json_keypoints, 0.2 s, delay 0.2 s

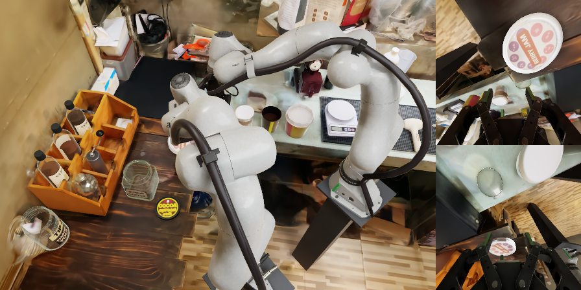R 569 -19 197, -8 22 -97, -95 -30 1, 75. L 521 72 196, 7 -27 -96, 95 30 -2, 75. Camera -187 540 1253, 46 -36 -82, -61 -79 0
{"right": {"points": [578.5, -45.4, 313.3, 614.8, -4.6, 196.3, 523.9, -33.4, 196.9]}, "left": {"points": [512.6, 103.7, 311.1, 565.8, 86.0, 194.9, 475.5, 57.3, 196.6]}}

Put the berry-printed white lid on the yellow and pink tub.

{"right": {"points": [625.0, 41.4, 309.7, 638.6, 95.4, 193.2, 568.5, 30.9, 194.1]}, "left": {"points": [474.1, 181.1, 308.9, 529.7, 190.0, 192.7, 459.8, 125.3, 193.4]}}
